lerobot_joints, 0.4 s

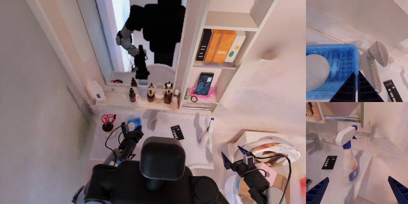R joints 75 -52 -51 -124 12 -42 -9, 241 -414 235, 88 38 -29, 39 -92 -1, 103. L joints 8 28 -26 -140 -11 46 24, 400 114 114, 91 -25 -32, -3 -82 57, 6. Camera -112 0 1238, 53 3 -85, 8 -100 1
{"right_j1.pos": 75.4, "right_j2.pos": -51.8, "right_j3.pos": -50.7, "right_j4.pos": -124.3, "right_j5.pos": 12.1, "right_j6.pos": -42.2, "right_j7.pos": -9.2, "right_grip.pos": 100, "left_j1.pos": 8.0, "left_j2.pos": 27.6, "left_j3.pos": -26.0, "left_j4.pos": -139.6, "left_j5.pos": -11.5, "left_j6.pos": 45.8, "left_j7.pos": 23.9, "left_grip.pos": 6}

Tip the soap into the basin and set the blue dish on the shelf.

{"right_j1.pos": 75.4, "right_j2.pos": -51.8, "right_j3.pos": -50.7, "right_j4.pos": -124.3, "right_j5.pos": 12.1, "right_j6.pos": -42.2, "right_j7.pos": -9.2, "right_grip.pos": 100, "left_j1.pos": 23.5, "left_j2.pos": 38.4, "left_j3.pos": -22.7, "left_j4.pos": -140.4, "left_j5.pos": 18.3, "left_j6.pos": 18.6, "left_j7.pos": 9.4, "left_grip.pos": 0}
